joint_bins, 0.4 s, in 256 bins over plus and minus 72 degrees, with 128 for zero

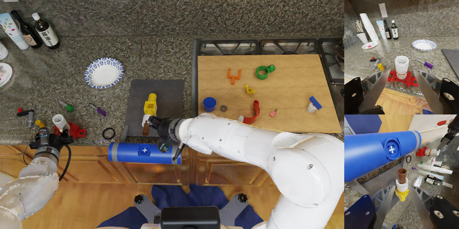R joints 66 -85 -56 -118 47 -5 -2, 421 123 159, 42 59 -69, 21 68 70, 32. L joints 89 56 -41 -126 -129 -26 1, 446 507 139, 86 21 -47, 19 -98 -10, 58. Camera -12 0 1031, 49 6 -87, 0 -100 -7

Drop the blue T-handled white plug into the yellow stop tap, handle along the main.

133 148 114 119 127 122 124 83 128 128 128 128 128 128 128 176
